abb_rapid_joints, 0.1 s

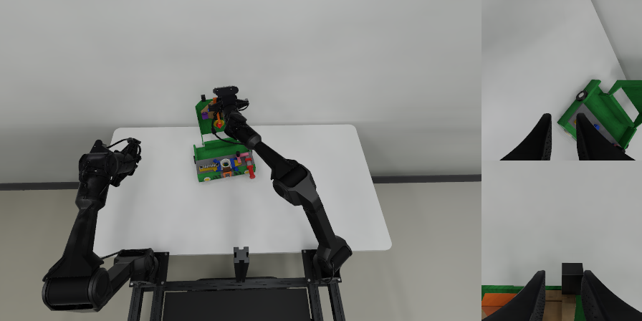R joints 39 135 -126 -58 31 64, 572 36 277, 92 18 -34, 19 -98 0, 26. L joints 1 62 -61 1 60 -60, 275 316 299, 53 2 -85, 75 -47 46, 16. Camera -126 -9 991, 50 -1 -87, -2 -100 1
T_ROB_R: MoveAbsJ [39.5,135.5,-126.3,-58.1,31.5,63.8], vmax, fine, tool0;
T_ROB_R: g_MoveTo 26.2;
T_ROB_L: MoveAbsJ [1.5,62.1,-61.3,0.6,60.3,-60.3], vmax, fine, tool0;
T_ROB_L: g_MoveTo 15.7;

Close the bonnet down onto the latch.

T_ROB_R: MoveAbsJ [38.6,138.6,-132.2,-54.2,32.5,59.6], vmax, fine, tool0;
T_ROB_R: g_MoveTo 25.4;
T_ROB_L: g_MoveTo 16.3;
